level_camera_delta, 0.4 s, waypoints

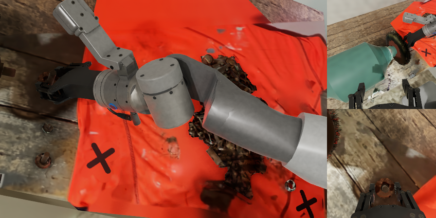R 80 683 383, -48 78 39, 64 1 77, 39. L -177 428 198, 39 58 71, 88 -2 -47, 72. Camera 727, 34 83 44, 92 -38 0

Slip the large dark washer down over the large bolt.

R500514499500500500497
